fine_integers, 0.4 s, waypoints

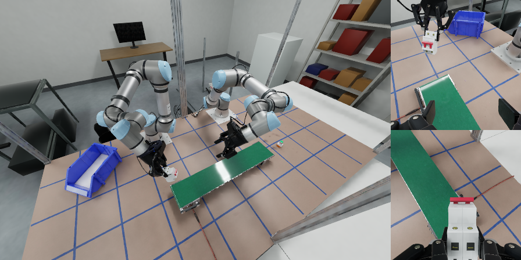R 539 -409 303, 39 35 -85, 82 -56 14, 38. L 574 -141 358, -35 -66 -67, -88 47 0, 87. Camera 923 -451 953, -63 34 -70, 48 88 0
53890,-40932,30332,-25485,-14009,-7953,3777,57395,-14092,35824,12175,-20305,5412,8718

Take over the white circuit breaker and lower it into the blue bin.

46228,-60032,28982,-27908,-14103,-5787,5,57390,-14091,35836,12166,-20326,5421,8735
